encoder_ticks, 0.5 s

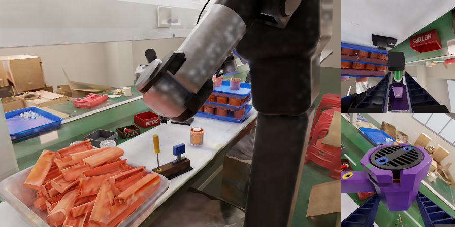R joints -23 -58 43 -116 16 31 -48, 499 -157 201, 87 39 -31, 49 -73 48, 68. L joints -26 41 -35 -109 57 43 -76, 403 -1 143, 38 -67 -63, 84 53 -6, 31. Camera -192 761 439, 57 -75 -34, -80 -60 -1
1791,1393,2534,733,2232,2396,1498,68,1753,2512,1646,812,2698,2537,1187,31

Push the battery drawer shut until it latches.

1791,1393,2534,733,2232,2396,1498,26,1790,2602,1685,711,2727,2586,1152,11
